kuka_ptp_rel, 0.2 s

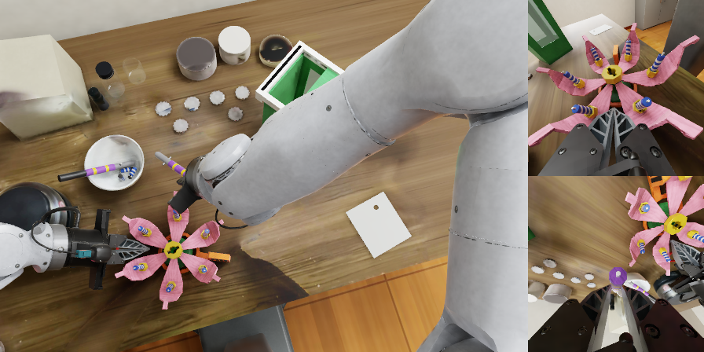R joints 20 -73 -54 -116 -42 5 27, 374 9 144, 37 34 -87, -55 83 9, 12. L joints 18 -36 38 -83 -28 -33 -28, 290 136 29, -12 -74 -66, -93 32 -19, 0. Camera 142 -34 870, 26 -11 -96, -27 -96 4

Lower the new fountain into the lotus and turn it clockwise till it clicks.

R: PTP_REL {A1 2.56, A2 -1.50, A3 4.57, A4 1.85, A5 10.79, A6 -9.64, A7 2.05}
R: GRIP(0.0)
L: PTP_REL {A1 0.40, A2 0.31, A3 -0.83, A4 -0.11, A5 0.14, A6 0.21, A7 -0.38}
